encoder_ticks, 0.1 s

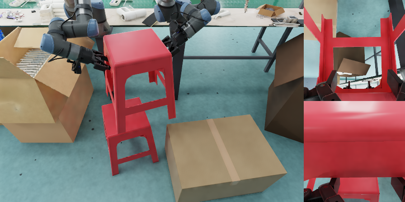R joints -247 -98 -134 -42 35 -266, -493 -137 859, -28 77 -57, 94 34 0, 76. L joints -260 -124 -92 -68 144 -287, -592 119 863, 28 -77 -57, 94 34 0, 75. Camera -1394 -103 1449, 68 1 -73, 1 -100 -1
-763,930,519,1575,2442,-976,76,-907,639,1004,1279,3684,-1220,75

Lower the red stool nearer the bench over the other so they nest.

-861,842,567,1752,2444,-1142,76,-965,594,1086,1172,3668,-1307,75
